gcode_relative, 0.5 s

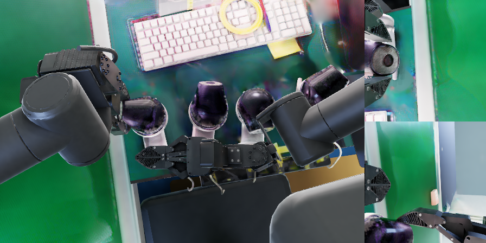R 225 190 82, 16 93 -34, 99 -16 1, 0. L 320 216 96, -9 -13 -99, 99 -10 -8, 61. Camera 153 116 832, 17 -3 -98, -16 -99 0

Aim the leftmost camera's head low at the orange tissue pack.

T1 G91 G1 X0.2 Y3.3 Z7.8 A0.1 B0.1 C0.1 S0.0
T2 G91 G1 X-1.4 Y2.2 Z-17.4 A-0.1 B0.1 C0.5 S49.8
